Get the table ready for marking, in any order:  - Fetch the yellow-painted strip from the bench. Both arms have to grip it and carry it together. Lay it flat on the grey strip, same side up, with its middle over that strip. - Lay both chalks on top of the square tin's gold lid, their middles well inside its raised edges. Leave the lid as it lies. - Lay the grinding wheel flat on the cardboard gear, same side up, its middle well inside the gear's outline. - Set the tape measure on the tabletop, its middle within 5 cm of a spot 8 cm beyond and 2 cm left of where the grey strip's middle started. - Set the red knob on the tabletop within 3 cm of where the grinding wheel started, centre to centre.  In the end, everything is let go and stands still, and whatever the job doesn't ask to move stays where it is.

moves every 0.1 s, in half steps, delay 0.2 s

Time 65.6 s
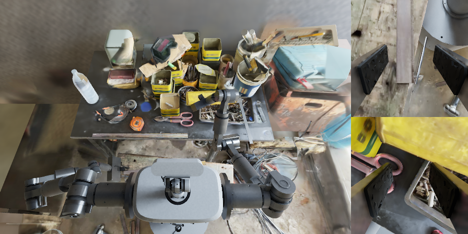C562 R535778416483591537591501541042e556769348 L403877337548588505511500401056e311764295

R510510494
hold
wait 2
R499512502500498500495
R498522501500498500495
R496520499
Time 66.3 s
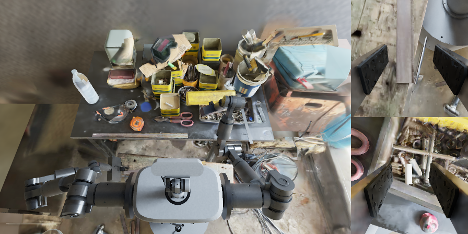C562 R548787411490594533595500530041e560777344 L403877337548588505511500401056e311764295

R496522499500498500492e528518497
R498526501500498500495e536522497
R502522501500498500494
R500522500500500500492
R498526501500500500494
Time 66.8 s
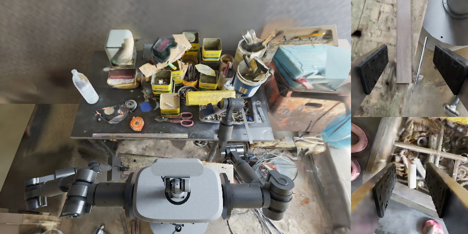C562 R547793411489594532595500532033e563781342 L403877337548588505511500401056e311764295

R498522499e526516497
R500516500e531514502
R504514501
R500510500
R500504500
